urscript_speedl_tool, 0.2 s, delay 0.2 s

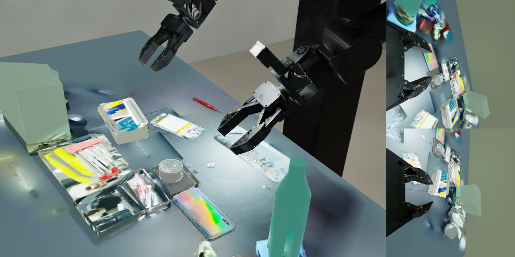R -126 578 1242, -60 65 -47, -61 1 80, 56. L 77 588 860, -73 64 -24, -26 7 96, 79. Camera 733, 0 54 84, 100 -1 0

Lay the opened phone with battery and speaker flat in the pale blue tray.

speedl(in_tool([-0.085, -0.004, -0.044, -0.02, -0.31, 0.03]), a=5) # right
rq_move(189) # right
speedl(in_tool([-0.010, 0.122, 0.026, -0.22, -0.18, 0.26]), a=5) # left
rq_move(58) # left
